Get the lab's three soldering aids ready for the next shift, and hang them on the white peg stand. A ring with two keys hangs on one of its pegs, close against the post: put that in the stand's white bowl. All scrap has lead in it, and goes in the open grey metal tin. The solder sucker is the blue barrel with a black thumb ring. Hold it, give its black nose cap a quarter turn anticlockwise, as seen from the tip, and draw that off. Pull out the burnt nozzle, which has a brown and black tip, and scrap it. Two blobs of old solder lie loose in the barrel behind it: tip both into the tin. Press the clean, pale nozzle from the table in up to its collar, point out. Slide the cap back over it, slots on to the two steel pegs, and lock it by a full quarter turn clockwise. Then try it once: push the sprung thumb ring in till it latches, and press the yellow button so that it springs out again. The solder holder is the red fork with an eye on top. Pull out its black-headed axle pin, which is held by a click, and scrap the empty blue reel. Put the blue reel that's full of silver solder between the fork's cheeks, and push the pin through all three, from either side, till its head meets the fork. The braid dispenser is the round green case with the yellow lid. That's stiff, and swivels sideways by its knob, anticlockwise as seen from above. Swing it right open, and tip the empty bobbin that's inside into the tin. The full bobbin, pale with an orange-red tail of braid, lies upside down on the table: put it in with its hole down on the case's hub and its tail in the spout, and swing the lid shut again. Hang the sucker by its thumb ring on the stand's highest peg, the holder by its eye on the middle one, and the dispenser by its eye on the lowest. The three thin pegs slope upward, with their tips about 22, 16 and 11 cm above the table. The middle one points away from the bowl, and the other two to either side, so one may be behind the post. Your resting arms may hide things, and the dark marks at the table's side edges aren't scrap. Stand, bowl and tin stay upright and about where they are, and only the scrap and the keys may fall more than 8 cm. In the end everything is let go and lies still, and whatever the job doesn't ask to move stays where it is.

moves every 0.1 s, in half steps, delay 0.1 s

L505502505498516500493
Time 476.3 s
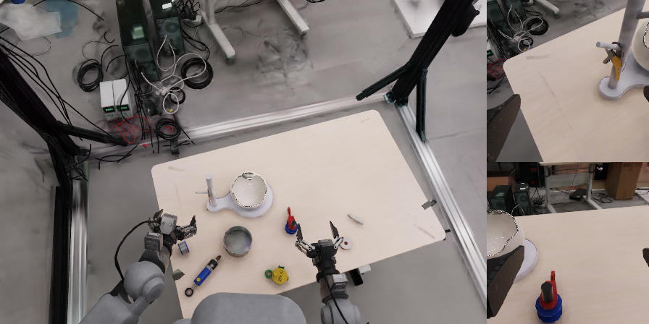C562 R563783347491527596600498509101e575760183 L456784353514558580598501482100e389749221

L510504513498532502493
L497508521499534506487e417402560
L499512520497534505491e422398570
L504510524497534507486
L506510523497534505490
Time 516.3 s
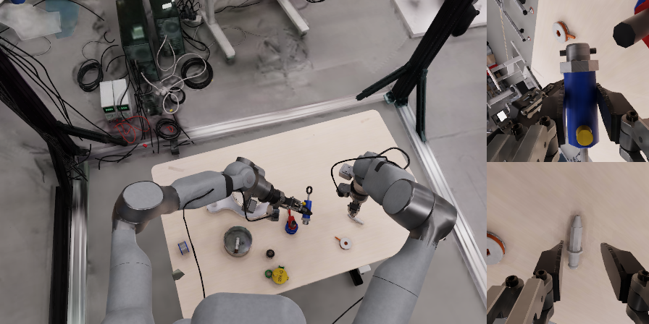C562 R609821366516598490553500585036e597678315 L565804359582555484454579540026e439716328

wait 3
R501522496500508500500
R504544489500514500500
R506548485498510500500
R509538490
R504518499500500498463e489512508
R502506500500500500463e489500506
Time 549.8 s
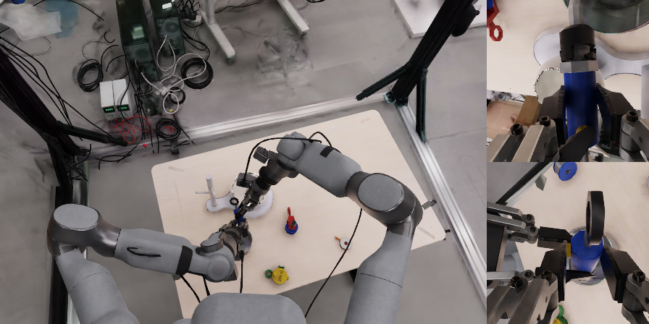C562 R501791352450577461515552584031e586684321 L506797351522572566405532497026e403715313

R500502502500500500469
L500500500500500500527
L500500500500500500527
L500500500500500500523
L500500500500500500507
hold
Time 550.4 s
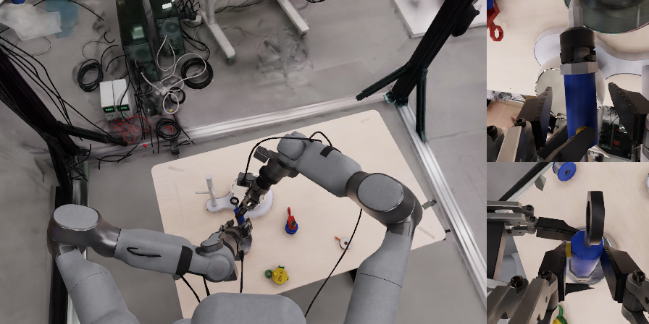C562 R502791352450577461515552584031e586684321 L506797351522572566405532497051e403715313

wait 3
L493482485
L489464469
Re490486502 L492452463
Re488484502 L492450463e481500485
R493486507511494506490 L496468478e485512484
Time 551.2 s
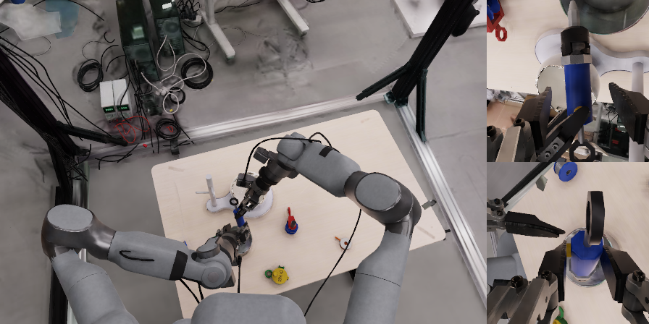C562 R501791352450577461515552584031e585684321 L503791345521572566405531497051e401714312

R482472511519488515490 L502492489
R470472505519482519490
R465480500515480520490
R464486494504486513490
R466492491495492505490
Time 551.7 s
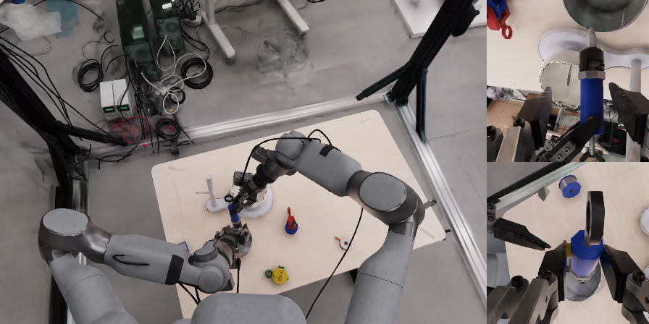C562 R495786353445575464497541591031e585683321 L503788343522572566405532497051e399715310

R469494495494494503490e479526510 Le497514492
R475496498494496503490e487528508 Le496516490
R479496497494498503490
R481498497496496501490
R483496495
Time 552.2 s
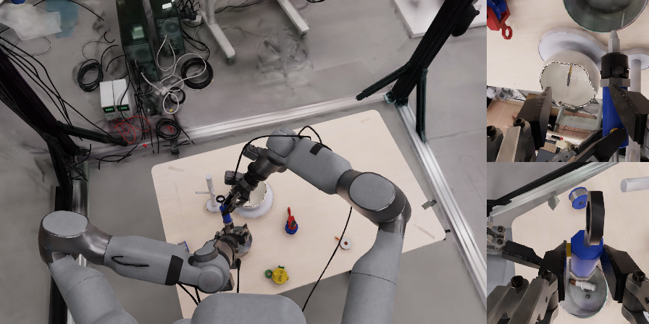C562 R490785352445573459492545589031e582687322 L503788343522572565405532497051e399717309

R483498497496498503490e492516503
R485498496e492520503
R487500496496498503490
R493498497
Le497510494
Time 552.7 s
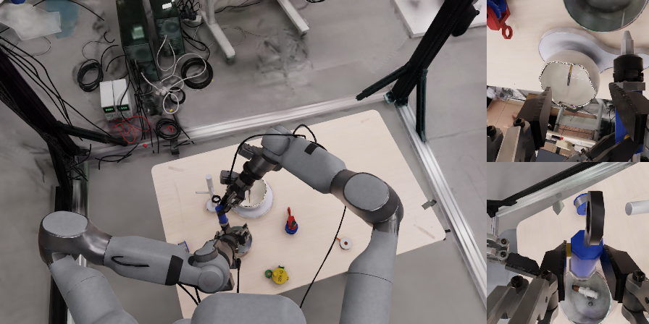C562 R487784352445571456490547588031e579690323 L503788343522572566405532497051e399717309

Le497510494
hold
hold
hold
hold
